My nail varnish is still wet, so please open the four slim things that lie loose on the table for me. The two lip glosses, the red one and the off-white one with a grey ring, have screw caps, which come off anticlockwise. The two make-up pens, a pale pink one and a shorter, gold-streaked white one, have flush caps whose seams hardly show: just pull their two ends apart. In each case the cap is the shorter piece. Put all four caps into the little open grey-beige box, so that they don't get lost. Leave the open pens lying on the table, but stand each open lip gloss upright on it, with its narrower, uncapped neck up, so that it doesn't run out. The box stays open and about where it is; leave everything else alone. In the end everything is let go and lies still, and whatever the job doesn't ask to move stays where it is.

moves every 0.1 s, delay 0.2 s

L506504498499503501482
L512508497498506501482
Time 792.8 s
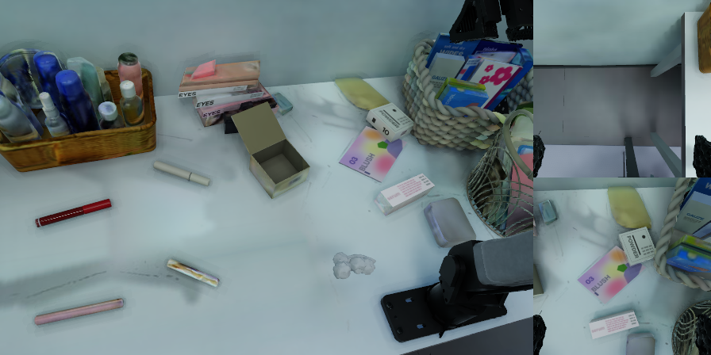C554 R587569365488586549598501522094 L372569312489588546597500523094

L523516493496512502474
L532518490496517504483
L528513490498515505491
L527511491499516505485
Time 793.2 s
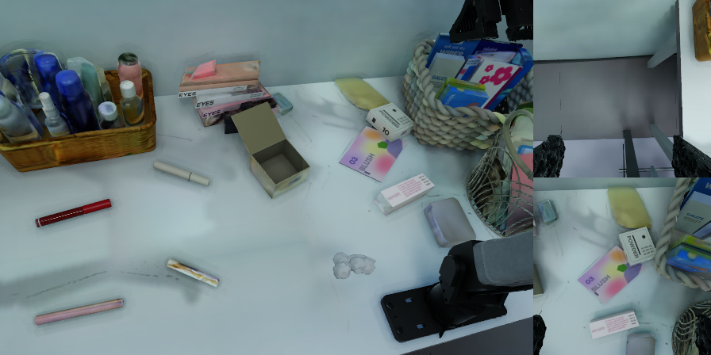C554 R587569365488586549598501522094 L378576310494591541599500514060

L527514492499517506485
L526515493499516505492
L527516492499517505500
L528516493499517505500
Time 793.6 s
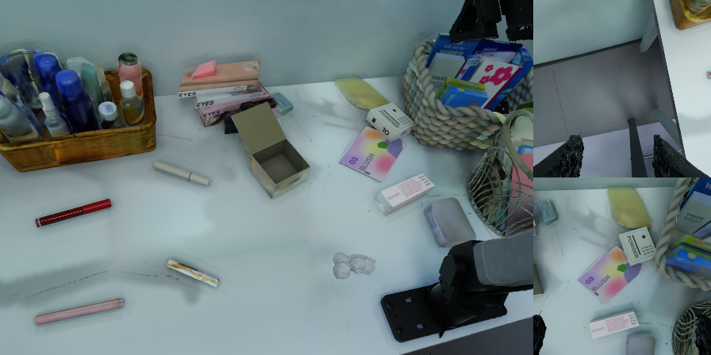C554 R587569365488586549598501522094 L388582307499593537600503495045

L525514494499515505500
L527515493499516505500
L527517493499516505500
L525515492499515505500
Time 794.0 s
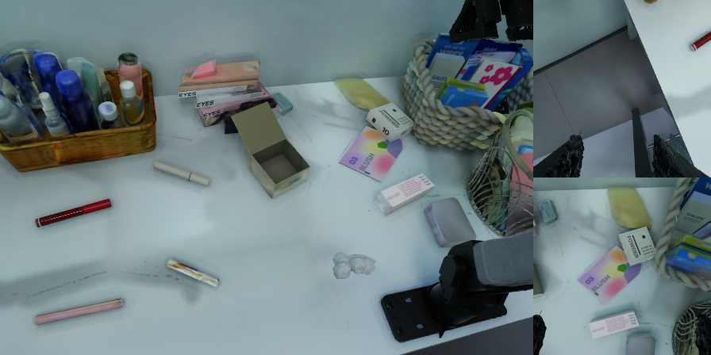C554 R587569365488586549598501522094 L398588304502595532597506477045

L526516493498515504500
L527517493498515504500
L525516493499513503500
L526518493498513503500
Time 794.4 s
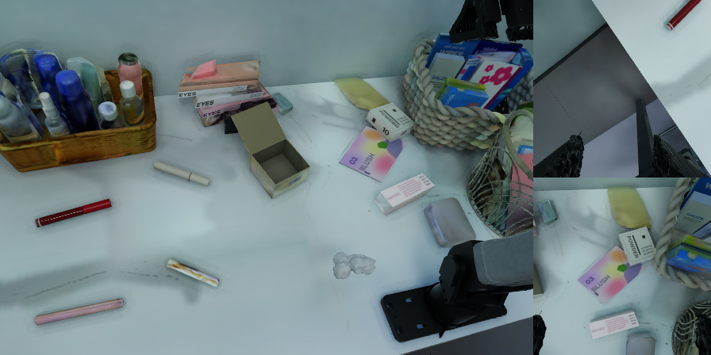C554 R587569365488586549598501522094 L408594301505596527590508457045

L527519493498513503500
L525517494498512503500
L527520494497513503500
L528522495496514504500
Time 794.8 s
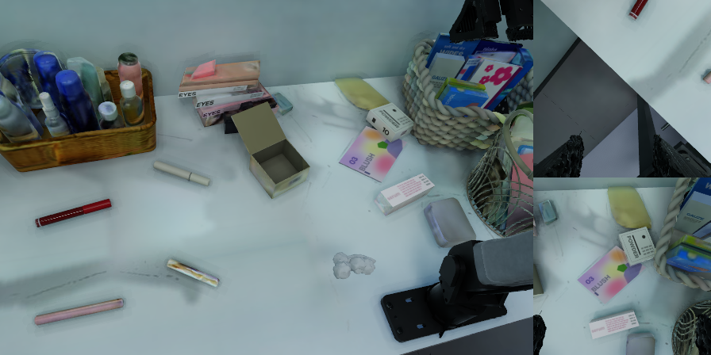C554 R587569365488586549598501522094 L417600297506597522580508441045

L526521495496513504500
L527522494496513503500
L529522494497514503500
L527520494497513503500
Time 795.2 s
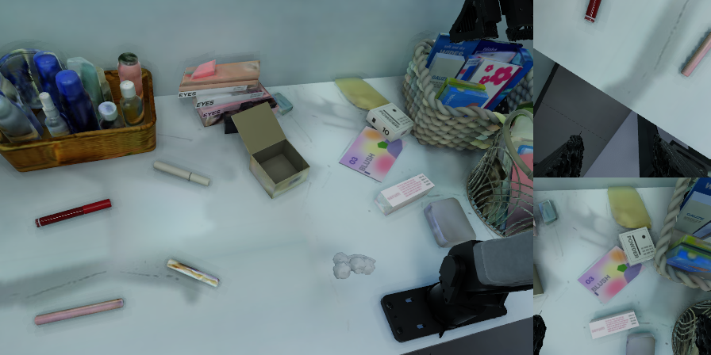C554 R587569365488586549598501522094 L426606294506599516569507428045

L529522494496514503500
L530523493496515503500
L527521493496514503500
L528523492495515503500
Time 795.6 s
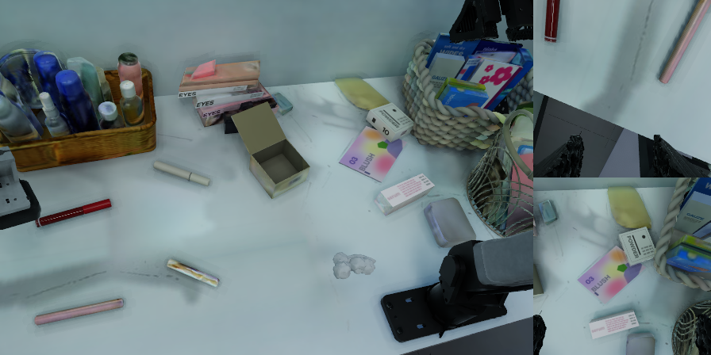C554 R587569365488586549598501522094 L436613292505599511556506418045

L529523491495517503500
L528521491495516503500
L525520492495515502500
L521518494496512500500
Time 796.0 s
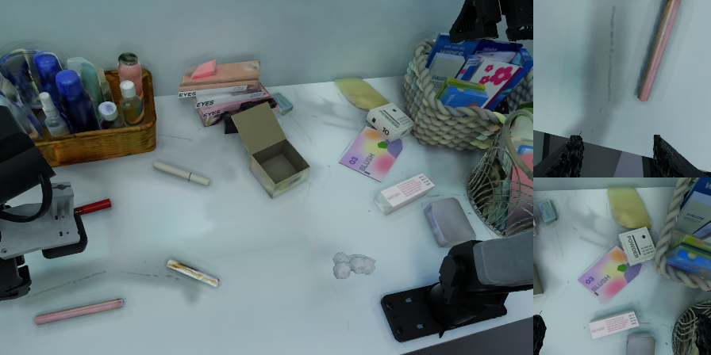C554 R587569365488586549598501522094 L444621289501600505542504409045

L519516495496510499500
L517514494497509499500
L514512494496508499500
L510511494496506500500
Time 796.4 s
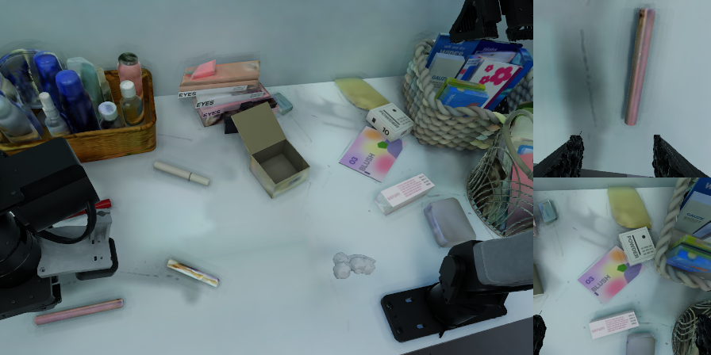C554 R587569365488586549598501522094 L451626289501600504532503405045

L506511494496504500500
L504511494497503500500
L503511493497503500500
L502513492496503500500
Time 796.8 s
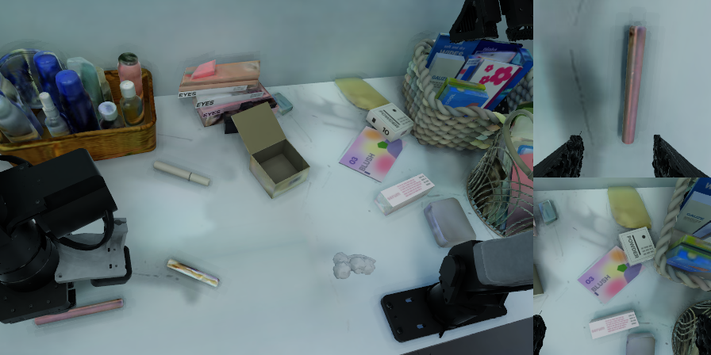C554 R587569365488586549598501522094 L453629289501600503529503404045

L501512492496503501500
L500509492496503501500
L500506492496502501500
L499505492496502501500
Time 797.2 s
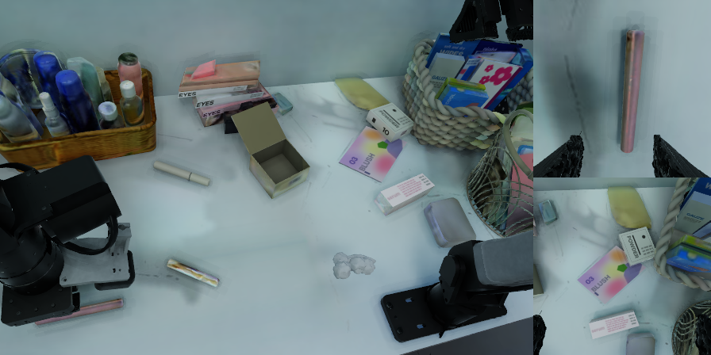C554 R587569365488586549598501522094 L453631289501600503528503404045

L498505492496502501500
L498505492496502501500
L498504492497502501500
L499503494
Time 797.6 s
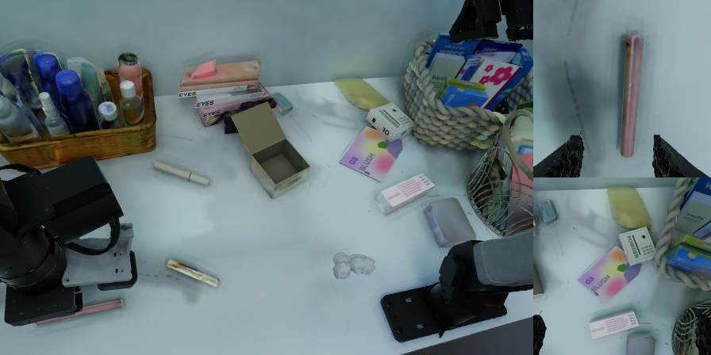C554 R587569365488586549598501522094 L453632288501600502527501404045

L499501496
hold
hold
hold
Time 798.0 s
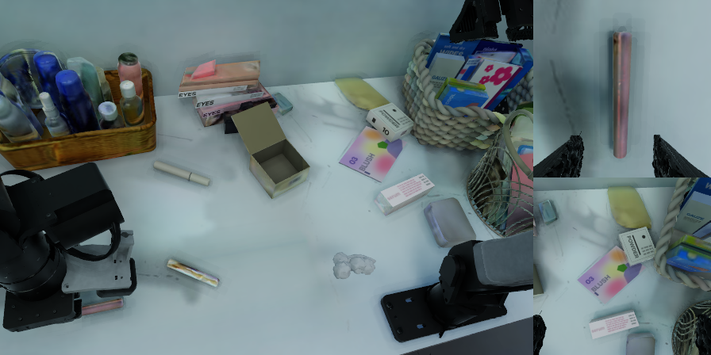C554 R587569365488586549598501522094 L454632287501600500526500404045

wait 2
R493503496499497502478 L499513500
R487505493499495503478 L500525501500501501500
R475510486497491506466 L502529502
R464512480497487509477 L506524505
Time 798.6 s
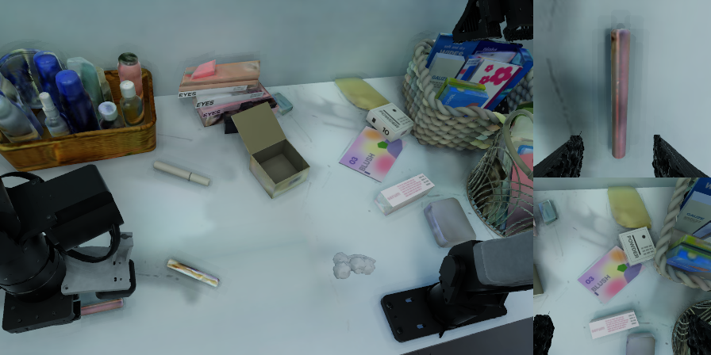C554 R586570365488587548597501522073 L452635286499600499526499403045

R462508479499486510489 L509515507503500496500
R461505478500486512484 L510509508503500496494
R459505479500486513485 L508508507503500496494
R459506480500486513492 L507507506502500497500
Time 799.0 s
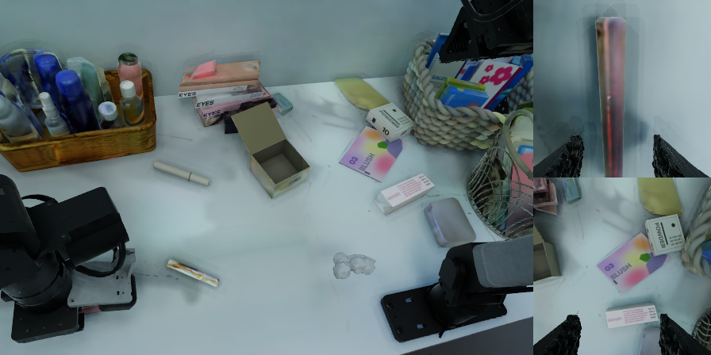C554 R577575359478589540594508534044 L452642286498600498526498403043

R457507480499486514500 L505505505502500498500
R457506480499486514500 L505503505
R458505480499487514500 L505504505
R458505479498486515500 L505504504502500498492
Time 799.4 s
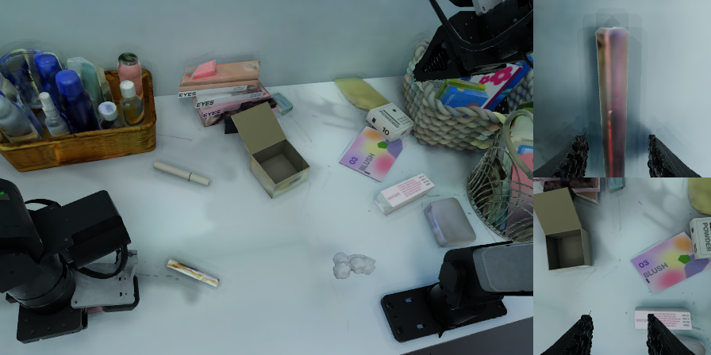C554 R565580353464588533586517547036 L452643286499600498525499403040

R457505479498486515500 L504503504501500498492
R459504480498487515500 L504503503501500498495
R458504479498486515500 L503503502500500499495
R457503479498486515500 L503503502500500499495
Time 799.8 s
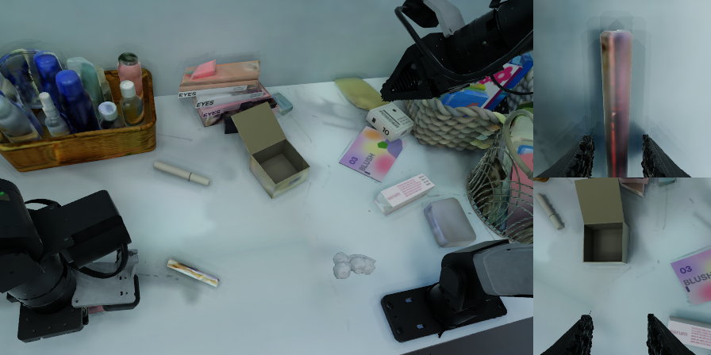C554 R552586346451585522575528560036 L452644287499600500525500403031

R459502480498487515500 L503503501
R459502479498487515500 L503503501500500499495
R458502479497487516500 L503503501500500499495
R461501480497487515500 L502503501
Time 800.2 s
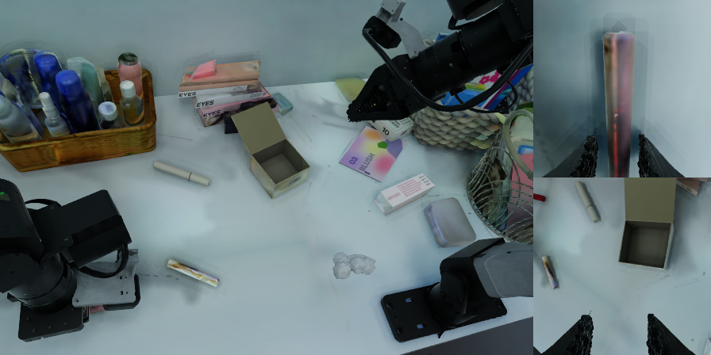C554 R541591340442581511564537568036 L453644287499600500525500403025

R459500480497487516500 L502503500500500499495
R458502479497486516500 L502503500500500499495
R460503480496487514500 L501503500
R459504480495487514500 L501503500499500500480
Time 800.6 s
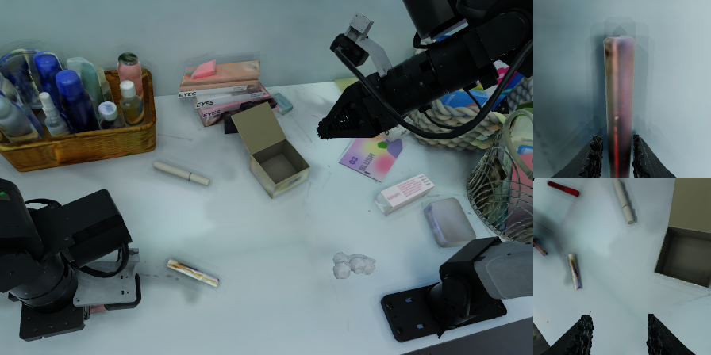C554 R530594334433574501550544575036 L453644287500600500525500403019

R457504481495486515500 L501503500499500500480
R462504482495487513500 L500503499499499500489
R461504481495486514500 L500498499499499500489
R459503479495485515500 L500494500499499500489
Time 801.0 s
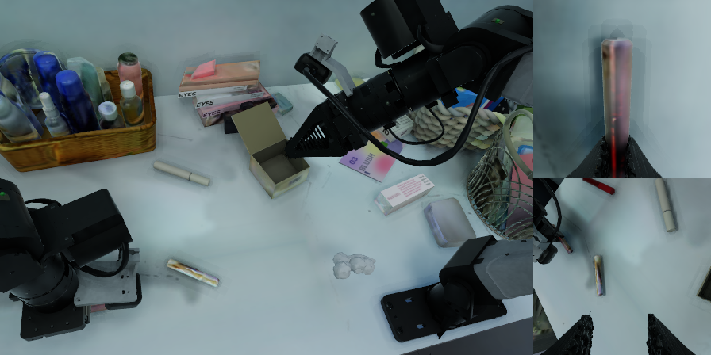C554 R521598330428569491538550578036 L453644287500600500525500403012

R464502480495487513500 L501492500
R463503479495486513500 L506482504501498496490
R462502479495486514500 L510472508503496494490
R467501480495487513500 L510470509503496493490
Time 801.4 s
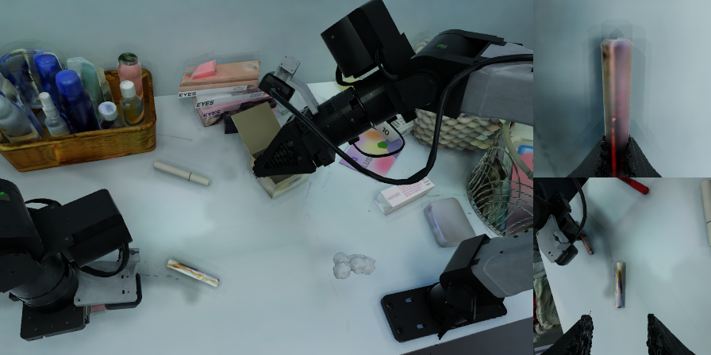C554 R511602325425563480524555580036 L453644287501600500525500403012

R466503479495487512500 L517461517506493488490
R464502478495486513500 L521456522509489484490
R471500481495489511500 L517460520508489486490
R472502481495490510500 L521459524509488484490
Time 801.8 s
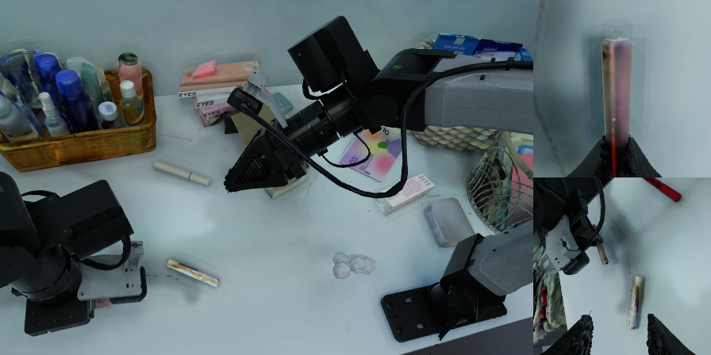C554 R499607319423555468509559580036 L457638290509600503528500404012

R474500483496492510500 L523459526510488483490
R476501483497493508500 L523460526510488483490
R481501485497494506500 L525459527511489482490
R486499489497496505500 L524460526511489482490
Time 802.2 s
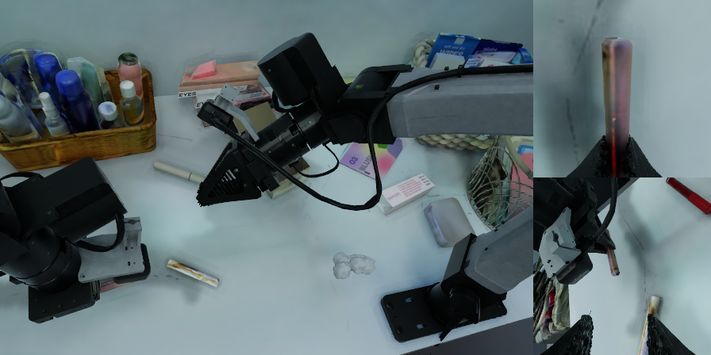C554 R492609316423551462501561579036 L461633293517598508536501407012

R488498491497496505500 L522461526510490483490
R490499491497497504500 L521461524510491484490
R492499491497497503500 L519462523509492485490
R494498492497497503500 L518464520509493487490
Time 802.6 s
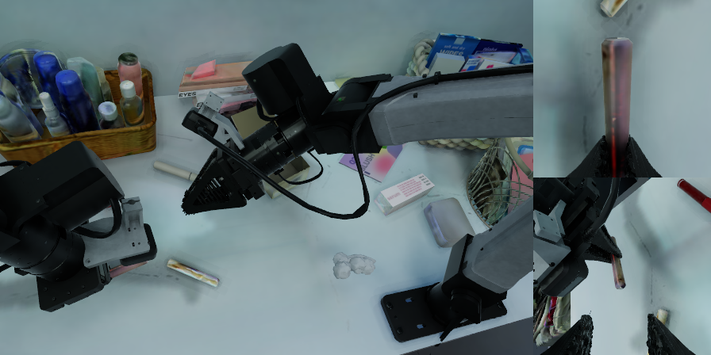C554 R489610314422549461499561579036 L465630296524596512541501409012

R493500492498497503500 L516465520509493487490
R493502492498497502500 L516465519509493487490
R492502491498497502500 L516464520509493487490
R492503492498498502500 L516464520509493487490
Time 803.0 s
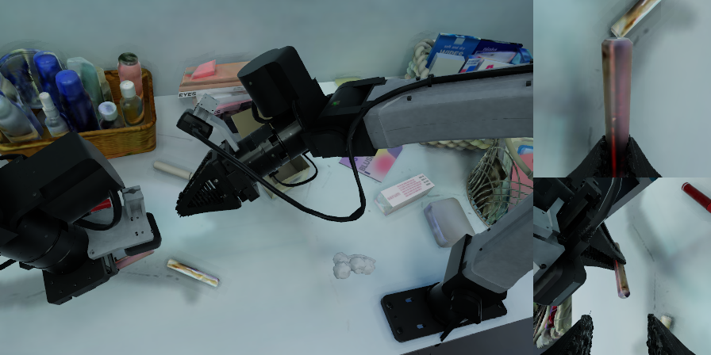C554 R488610313422548461498561579036 L466628298528595515544501410012

R493501494498498502500 L514465518508494488490
R495500495 L513466517508495489490
R497500496 L511467516508495490490
R497499497 L511468516508495490490
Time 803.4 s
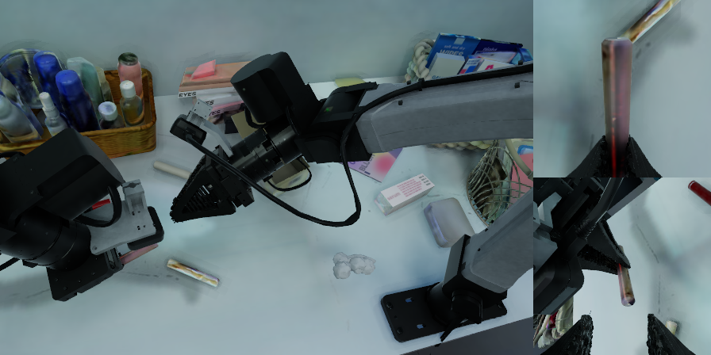C554 R486611312422547460497562578036 L468627299530594516546501411012

R497499496 L511468515508496490490
R497500496 L511468515508496490490
R498499496 L509472514507496492490
R499499497 L505483510504497495490
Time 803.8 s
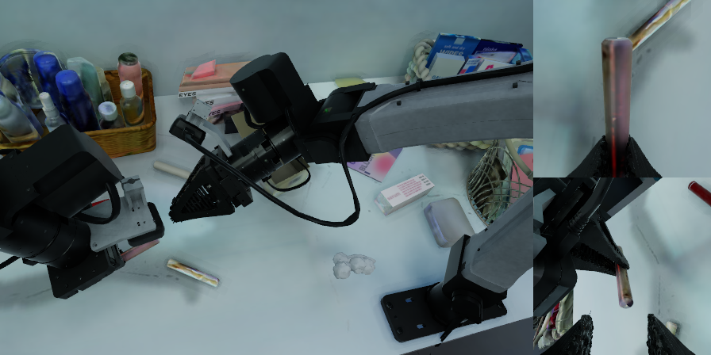C554 R486611312422547459497562578036 L470622301535591521547502412012

R500499498 L501496505
R500499498 L498503501
R501500498 L498503500
L499503500
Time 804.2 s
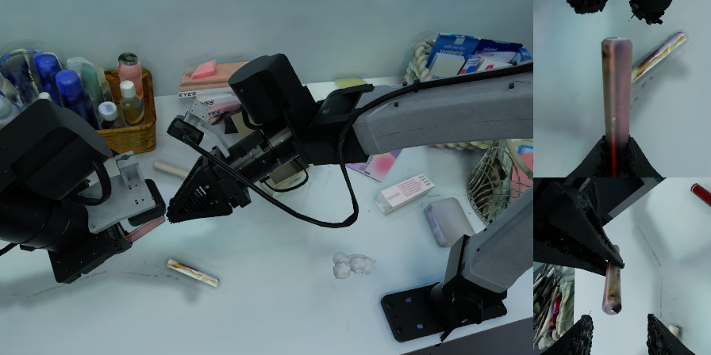C554 R485611312421546459495562578036 L471619302538589523549502413012

L499503500
L499503500
L499503499
L499503499
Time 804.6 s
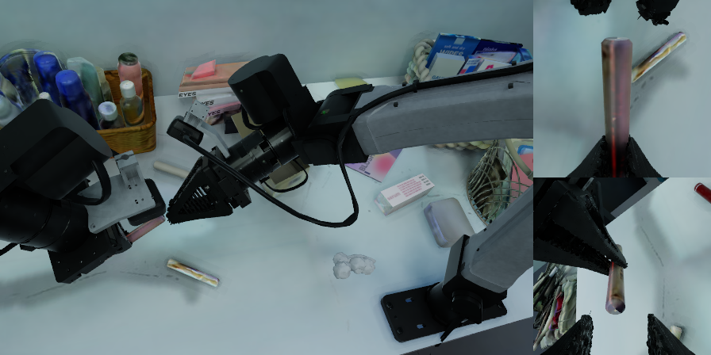C554 R485611311422546458495563578036 L471619302538589523549502413012

L499503499
L499503499
L499503499
R495501497 L499503499
R489501493 L499503499
R485503491 L499503499
R482504493 L499502499
R482501500502503501493 L499503499
R483498504503504502493 L499502499
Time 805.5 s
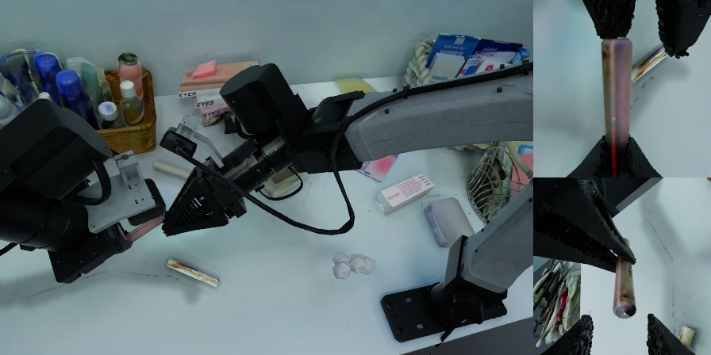C554 R483614306424546454494565576035 L471619303538589524549502413012

R485494507504504503491 L499502499
R486491508504504504495 L499502499
R487490508504504504492 L499502499
R488490508504504503494 L499502499
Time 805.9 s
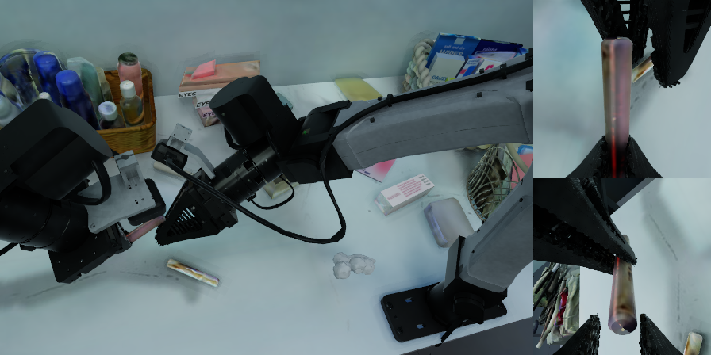C554 R482615305424547454495565575024 L471619303538589524550502413012

R490491508504503503500 L499502499
R490492508504503503500 L499502500
R490492508504503503500
R491492508503503502500
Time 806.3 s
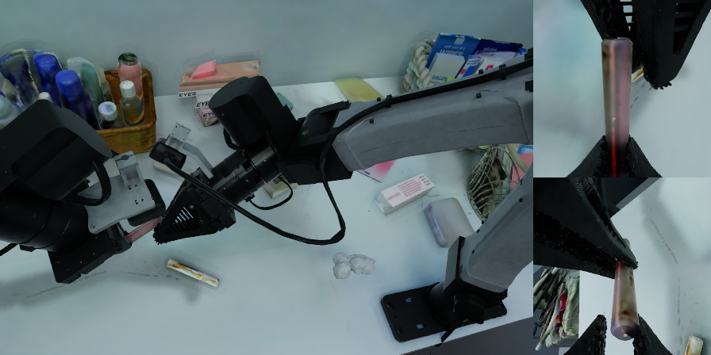C554 R481615306424547455495565576020 L471619302538589523550502413012

R493493505502502502481
R497496503501501501481
R499497500500500501489
R499497500500500501489
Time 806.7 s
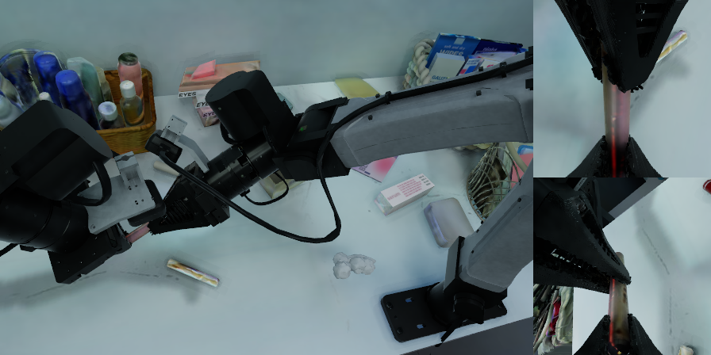C554 R479614308422547458496563578012 L471619302538590523549502413012

R499497500500500501489
R499497500
R499497500
R503495502 L499502499
R508493504 L497502498
R513489508 L495503497
R519486508 L493505495
R525482511 L490505493
R529478513 L485506491
R531480516502499501490 L482510488496500506490
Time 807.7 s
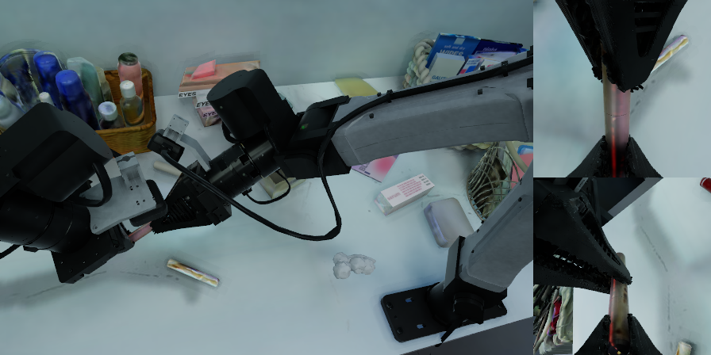C554 R481614309423548459498563577012 L472619304541587526549503413012

R533484519503500500490 L477516484492501510490
R538491527506502496490 L471527481488502517490
R543497535508506492490 L466537477484503523490
R538503532510506490490 L475534479485504522490
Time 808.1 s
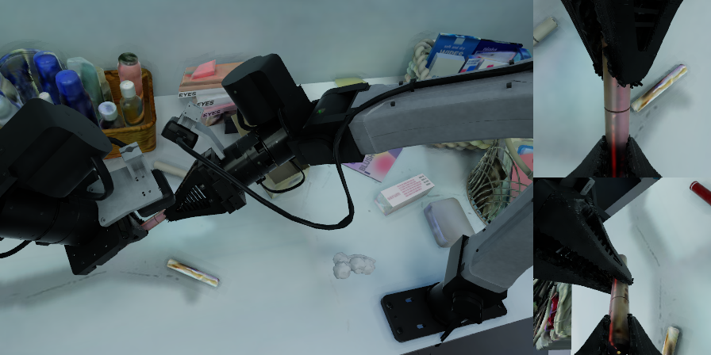C554 R487610314422549461499561579012 L473619306542586529550504414012

R537510526511505487490 L486523486488505517490
R538516526511505484490 L493512493492505513490
R539516527511506484490 L496509496493505511490
R541515529512507484490 L495511495493505512490
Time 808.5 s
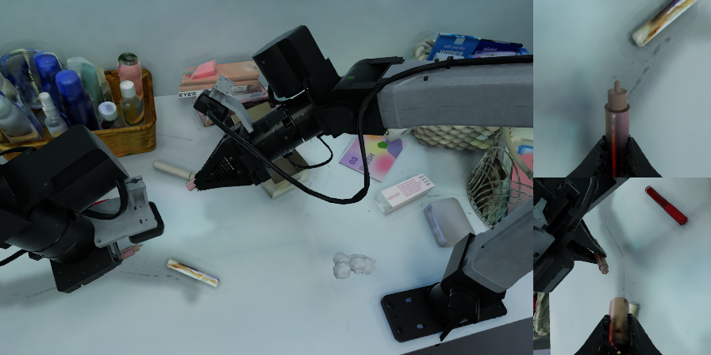C554 R496611327424560475512551585012 L466632301522597513547501412012

R542515528513507484490 L495512495493505513490
R540513526512507485490 L494510495493504512490
R541514528512507484490 L494509495494504511490
R541515529513507484490 L494508494495504510490
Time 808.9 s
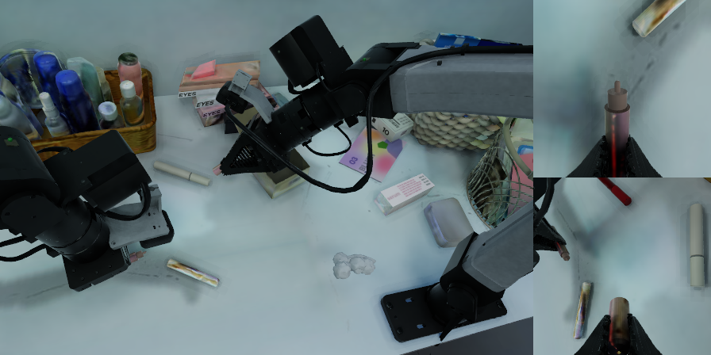C554 R504615336430570487524540589012 L466637302513599507545500411012

R539514527512507485490 L495507494495504509490
R538515524511506485490 L495505494496504508490
R535515519509505486490 L496503494497503506490
R532515515508505487490 L497500494497503505490
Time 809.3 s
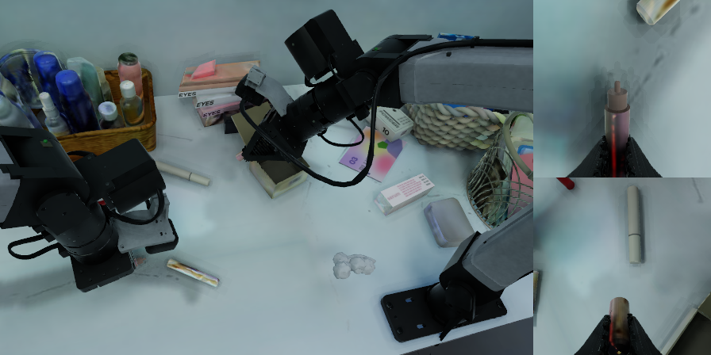C554 R511618346438578501535526590012 L465641301506600502543499410012

R530515511506504488490 L498499495498503505490
R528515507504503489490 L498499495498503505490
R525514504503502490490 L498498495498503504490
R524515501501502491490 L498497494498503504490
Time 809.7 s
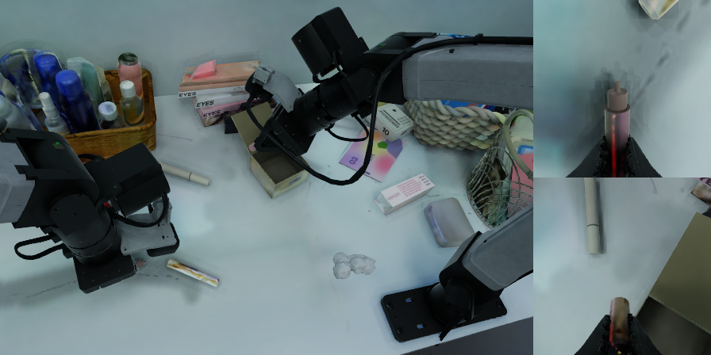C554 R516620352444582512541515590012 L464643301504600501543500410012

R523515499501502491490 L498497495498502503490
R523516499500502492490 L498497495498502503490
R523517500500502492490 L498498495498502503490
R523518500500502492490 L498498495498502503490
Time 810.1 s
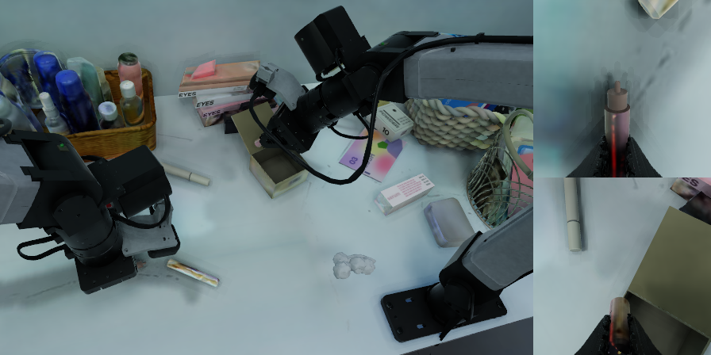C554 R518621354447583516543511590012 L464643301504600501542499409012

R522518498500501492490 L498498495498502503490
R520517496499500493490 L498498495499502503490
R518516495499500494490 L498497495499502503490
R517515494498500494490 L498497495499502503490
